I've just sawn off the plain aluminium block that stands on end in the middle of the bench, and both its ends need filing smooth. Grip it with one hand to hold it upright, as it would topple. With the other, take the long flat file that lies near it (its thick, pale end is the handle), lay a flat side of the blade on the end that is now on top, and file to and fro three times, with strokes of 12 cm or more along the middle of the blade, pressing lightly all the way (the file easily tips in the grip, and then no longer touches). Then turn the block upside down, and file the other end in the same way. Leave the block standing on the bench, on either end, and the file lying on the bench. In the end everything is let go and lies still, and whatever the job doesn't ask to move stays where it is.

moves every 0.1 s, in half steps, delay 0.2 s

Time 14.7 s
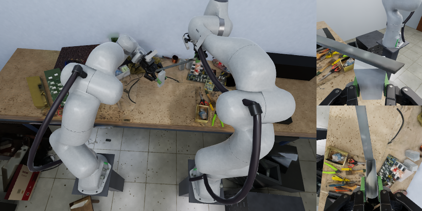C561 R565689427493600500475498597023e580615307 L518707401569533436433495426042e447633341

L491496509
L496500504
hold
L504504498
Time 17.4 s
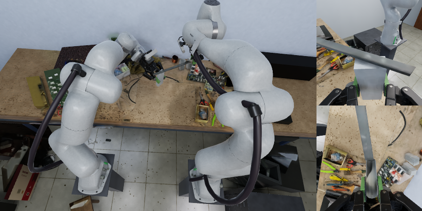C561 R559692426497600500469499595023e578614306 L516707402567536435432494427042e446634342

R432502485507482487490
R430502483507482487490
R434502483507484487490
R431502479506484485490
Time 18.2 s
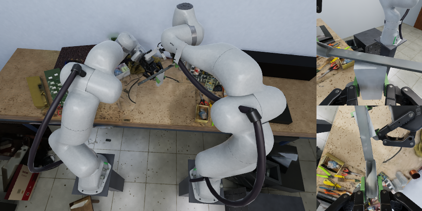C561 R533692419500600502452499588023e574614305 L516707402567536435432494427042e446634342

R584502531507514487490
R605504537507518487490
R612504536507518487490
R610504534507518487490
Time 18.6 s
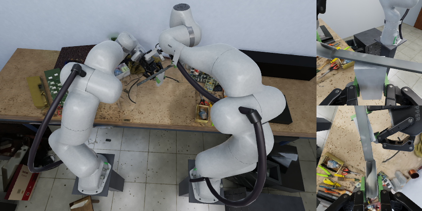C561 R535692419503600503454499589023e574614304 L516707402567536435432494427042e446634342

R610504530507520487490
R609504526505520487490
R607504525505520487490
R609502523505518487490
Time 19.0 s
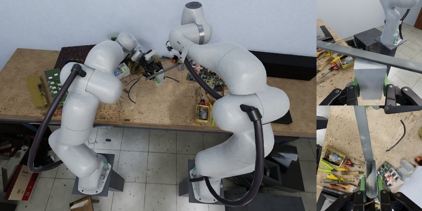C561 R549692424505600503463499593023e576614305 L516707402567536435432495427042e446634342

R611502520505518487490
R604502517505518487490
R547502509505506489490
R488502503505496489490
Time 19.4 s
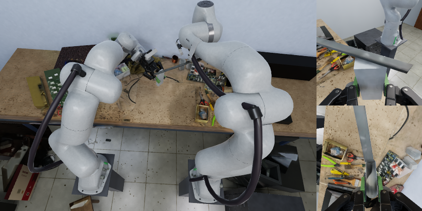C561 R564692426506600503472499596023e578614305 L517707402567535435432495427042e446634342

R445502498505488487490
R421502492505482487490
R414502489505480487490
R418500489507480487490
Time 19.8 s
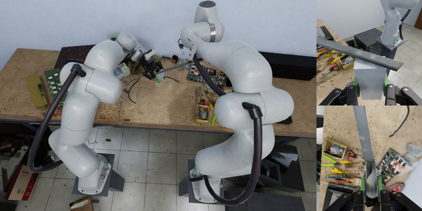C561 R563692426507600503471499596023e578614305 L517707402567535435432495427042e446634342

R422500486507482487490
R424500484507482487490
R424500484507482487490
R424500482507480487490
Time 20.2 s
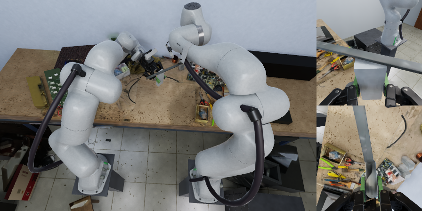C561 R548692423508600505462499592023e575614305 L517707402567535435432495427042e446634342

R423500480509480487490
R429500479509482487490
R486500500509494487490
R540500518509506487490
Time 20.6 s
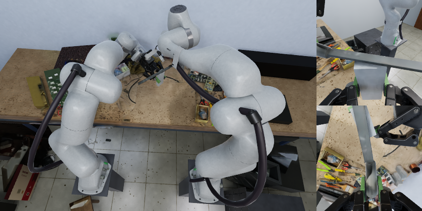C561 R534692419509599506453499588023e573614304 L517707402567535435432495427042e446634342

R580500532509512487490
R603502539507516487490
R611502538507518487490
R611502536507518489490
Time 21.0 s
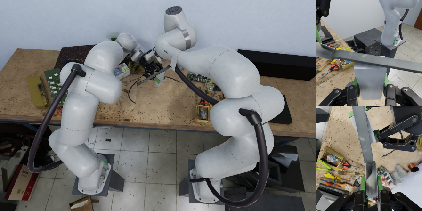C561 R535692420512599507454499589023e573614304 L517707402567535435432495427042e446634342

R608502533507518489490
R608502529507518489490
R605500527507518487490
R607500523507518487490
